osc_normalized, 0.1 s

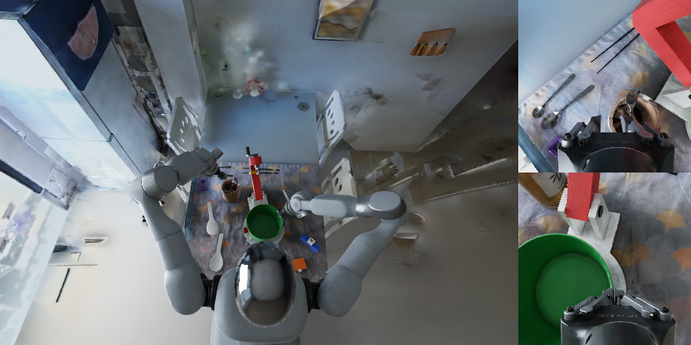R 428 -98 97, 18 23 -96, 47 -87 -12, 3. L 605 207 170, 25 -23 -94, -67 -74 0, 31. Camera -87 26 1425, 50 -1 -87, 3 -100 2

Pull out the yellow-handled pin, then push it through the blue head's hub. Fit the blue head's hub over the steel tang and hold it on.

[-0.011, -0.006, -0.010, -0.005, 0.002, -0.042, 1.00, 0.000, 0.000, 0.000, 0.000, 0.000, 0.000, 0.38]
